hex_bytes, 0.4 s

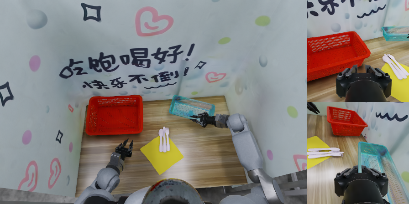R 227 1160 492, -73 58 35, 27 -23 94, 11. L -139 1127 337, 24 57 79, 96 1 -29, 25. Camera 1257, 0 89 46, 100 0 0

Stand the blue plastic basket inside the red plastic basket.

C0D70793C924848760FE8800800800800800800C31
